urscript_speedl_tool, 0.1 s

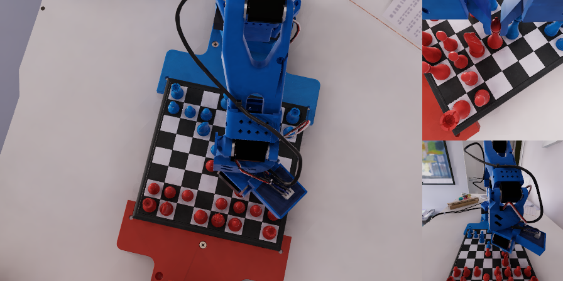R 35 670 117, 0 100 0, 73 0 68, 6. Camera 701, 0 97 23, 100 0 0

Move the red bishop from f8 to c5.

speedl(in_tool([0.003, -0.005, -0.001, 0.00, 0.00, 0.00]), a=5)
rq_move(250)
